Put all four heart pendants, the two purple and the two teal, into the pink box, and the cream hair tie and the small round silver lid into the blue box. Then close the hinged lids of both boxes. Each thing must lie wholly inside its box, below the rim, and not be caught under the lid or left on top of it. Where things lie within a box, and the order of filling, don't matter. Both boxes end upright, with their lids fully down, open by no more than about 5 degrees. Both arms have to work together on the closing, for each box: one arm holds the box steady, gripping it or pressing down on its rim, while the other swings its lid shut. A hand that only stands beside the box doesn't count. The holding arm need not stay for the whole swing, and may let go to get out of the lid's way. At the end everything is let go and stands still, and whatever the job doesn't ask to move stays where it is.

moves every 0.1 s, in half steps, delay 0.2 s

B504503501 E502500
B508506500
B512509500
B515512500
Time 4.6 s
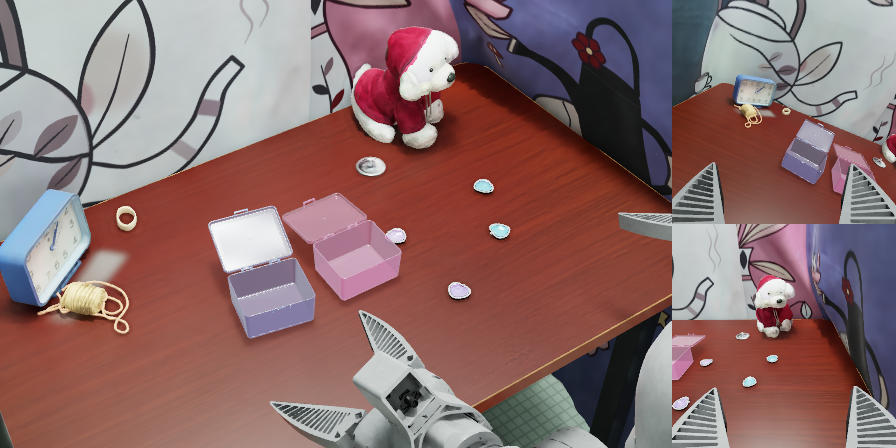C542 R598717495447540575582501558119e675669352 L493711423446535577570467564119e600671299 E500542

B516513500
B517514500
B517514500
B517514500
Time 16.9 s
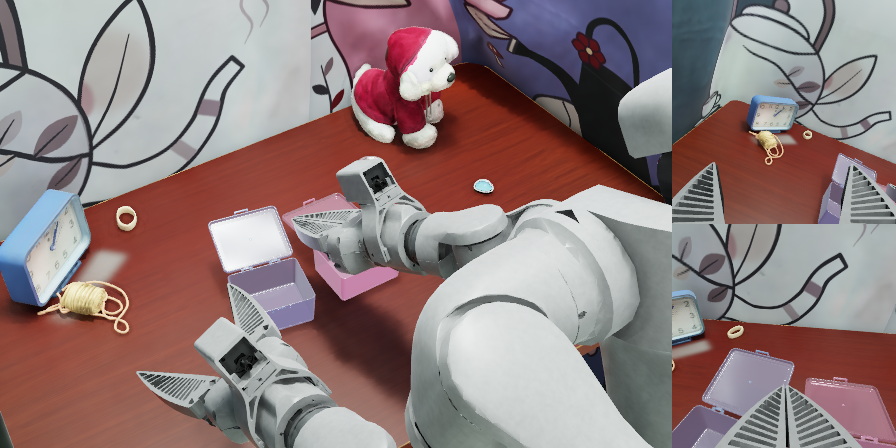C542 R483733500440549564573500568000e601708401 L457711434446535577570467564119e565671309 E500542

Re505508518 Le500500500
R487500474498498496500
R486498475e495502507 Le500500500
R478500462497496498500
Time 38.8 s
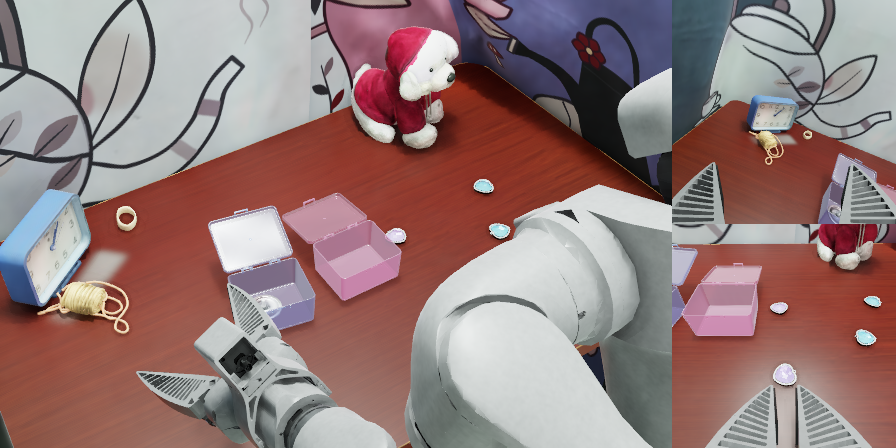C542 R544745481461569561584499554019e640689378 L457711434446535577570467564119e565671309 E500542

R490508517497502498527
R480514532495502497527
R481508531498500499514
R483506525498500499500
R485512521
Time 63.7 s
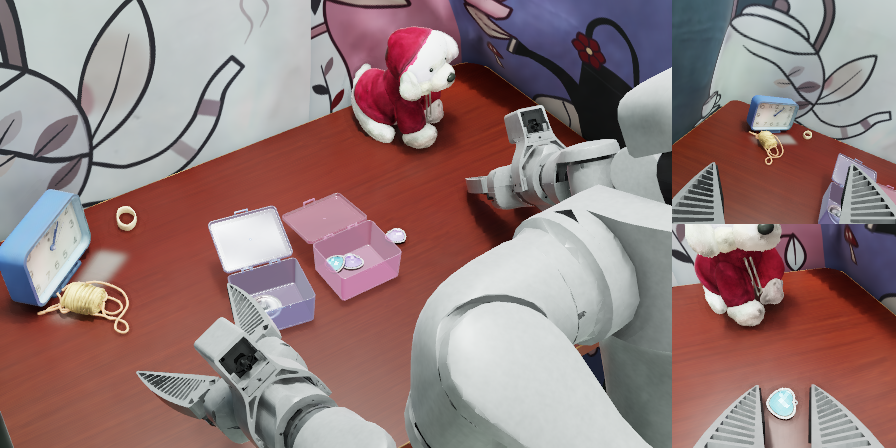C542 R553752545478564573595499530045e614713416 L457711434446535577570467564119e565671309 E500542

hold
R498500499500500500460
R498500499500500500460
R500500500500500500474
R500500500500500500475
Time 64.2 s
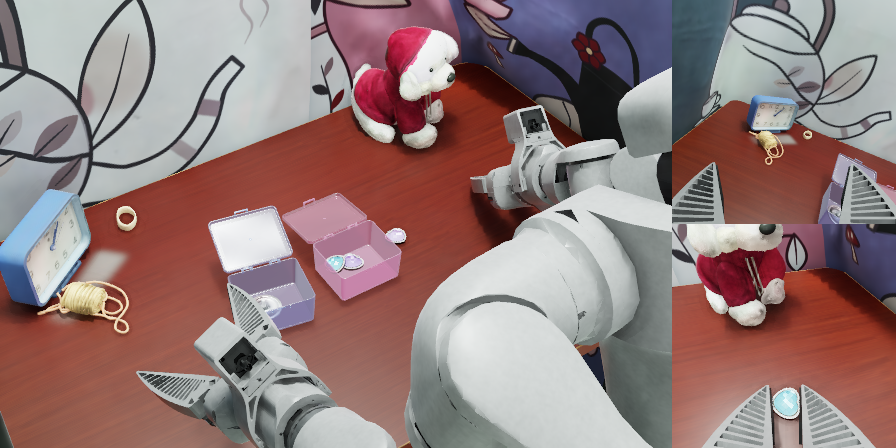C542 R553752545478564573595499530026e614713416 L457711434446535577570467564119e565671309 E500542

R500500500500500500475
R500500500500500500475
R497478498504500501490
R492456494506500502490
R477456477506498502490
R459466461503494502490
R465476466503494500490
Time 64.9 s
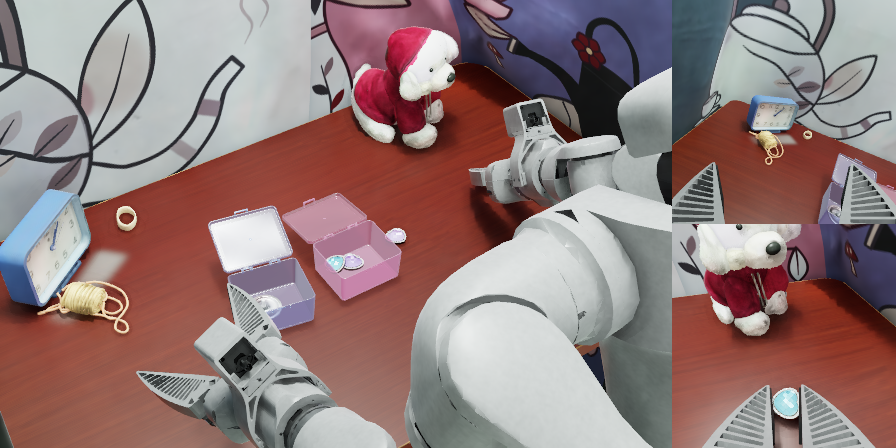C542 R549745543476562575595499531025e613713415 L457711434446535577570467564119e565671309 E500542

R465482466501494498490
R458484458501494498490
R456482459503494500490
R454484460503494502490
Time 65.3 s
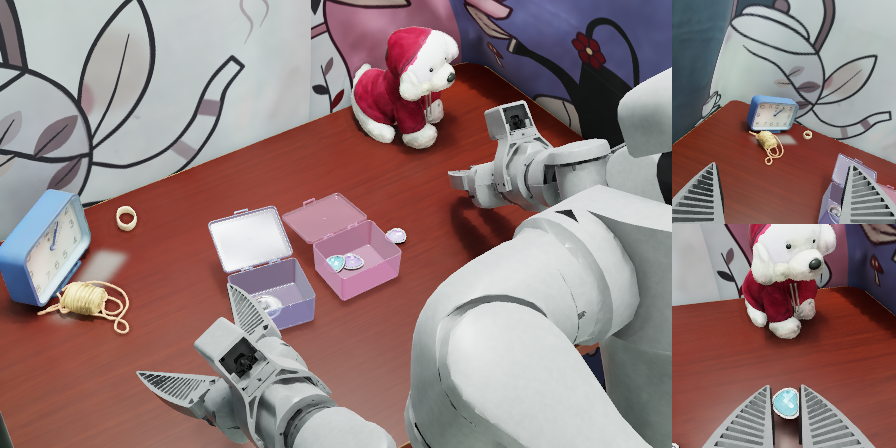C542 R541742536472561574593499536025e612712413 L457711434446535577570467564119e565671309 E500542

R454490458502494501490
R457492457503494500490
R456492459503494500490
R454494458503494500490e489492470
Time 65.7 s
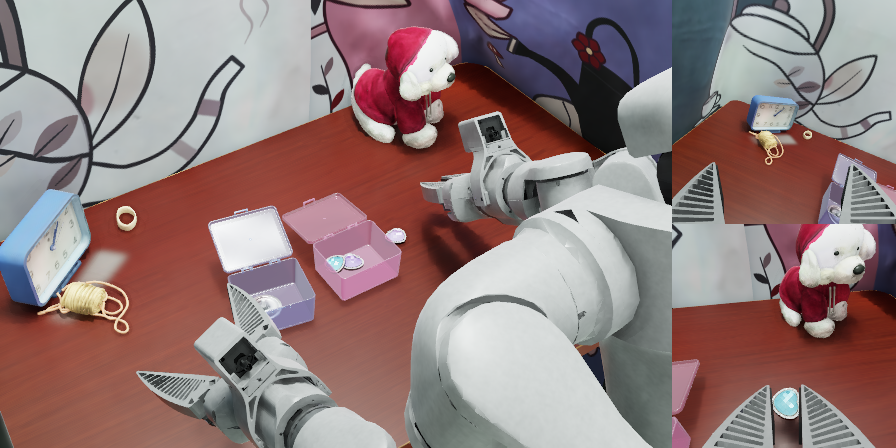C542 R530739527467560573591500541025e610711409 L457711434446535577570467564119e565671309 E500542

R453496459503496500490e486490468
R451500455500494503490
R452498457502494501490
R456498459503494500490
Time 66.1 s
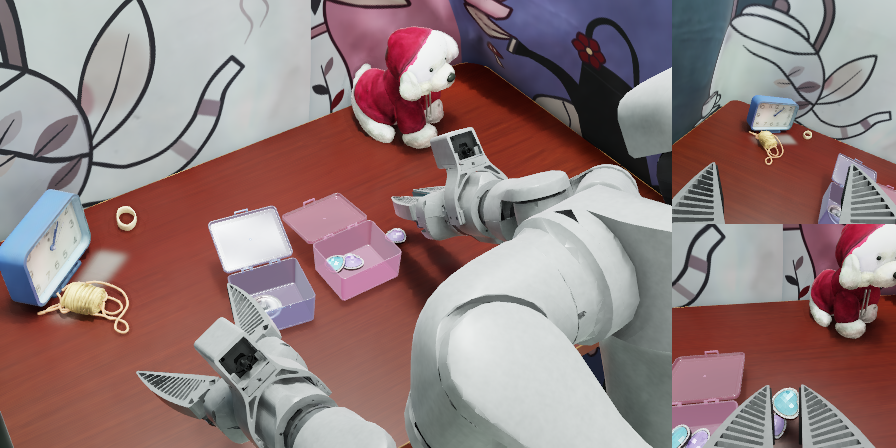C542 R519738517463558572589499546025e608710405 L457711434446535577570467564119e565671309 E500542

R452498461503494500490e485490472
R455498466504494501490e485488470
R459502464500494503490
R476504478
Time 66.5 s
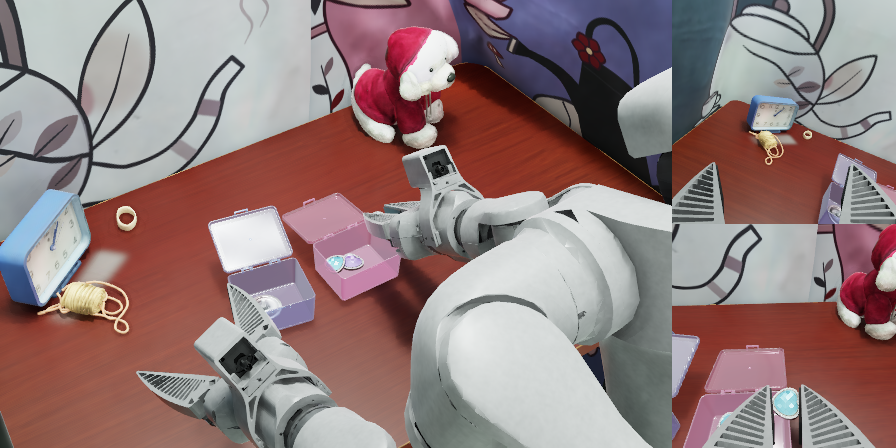C542 R509737509459557572586499550025e607709401 L457711434446535577570467564119e565671309 E500542

R484514488497500498490
R486520495495500497490
R493510500e482498502 Le500500500
R493508500497500498490e481498499
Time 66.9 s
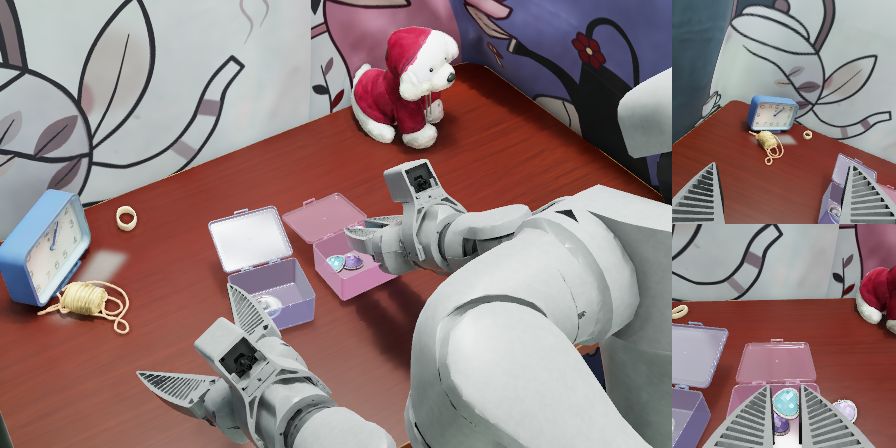C542 R504739504458558569585500552025e605708399 L457711434446535577570467564119e565671309 E500542

R499506502e488502506 Le500500500
R501506506
R501510506498500496490
R501508506e490502507 Le500500500
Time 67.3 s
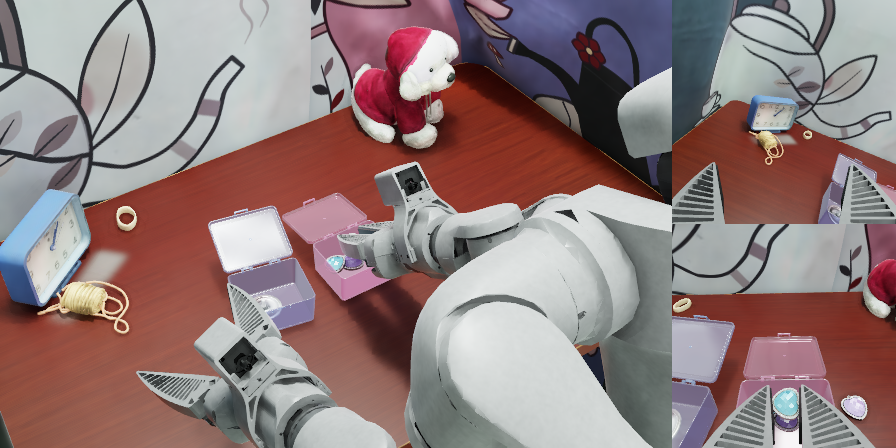C542 R502741503458560568585500553025e602708399 L457711434446535577570467564119e565671309 E500542

R501506506
R503510507497502498490
R504508508e493502507 Le500500500
R501506506
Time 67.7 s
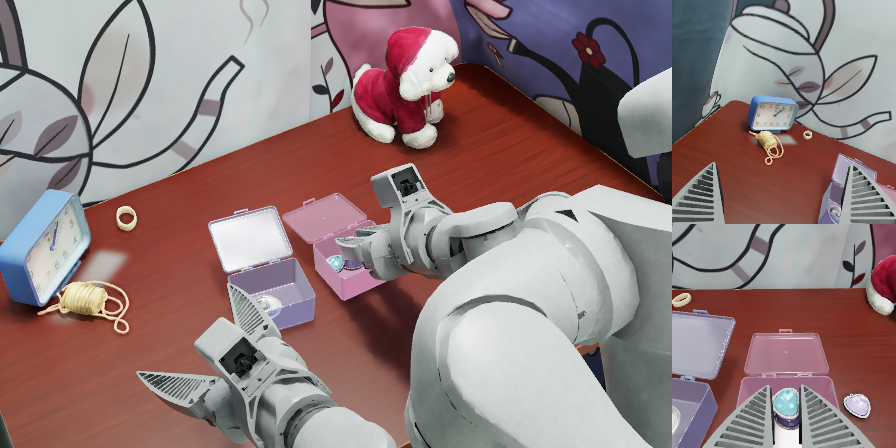C542 R501743503459562567585499553025e601708400 L457711434446535577570467564119e565671309 E500542

R503508507498500499490
R503510507497500498490
R502506504e489500505 Le500500500
R500506503
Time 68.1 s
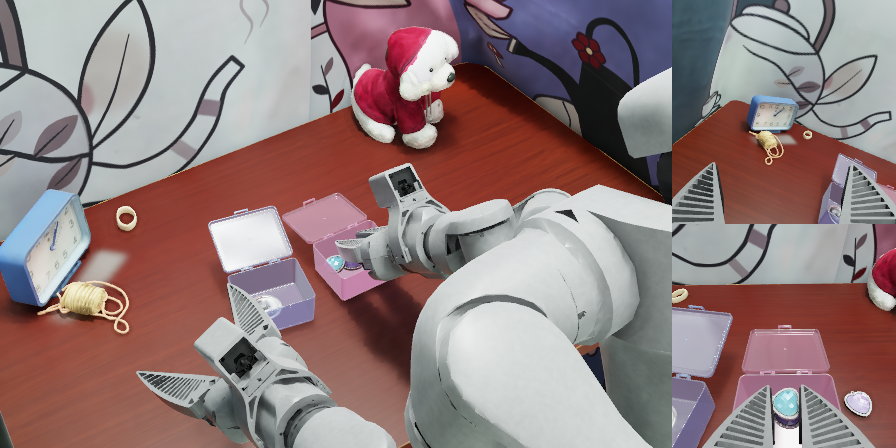C542 R501744503459563566585499553025e600708402 L457711434446535577570467564119e565671309 E500542

R504504505
R504502505
R504500505
R502500504
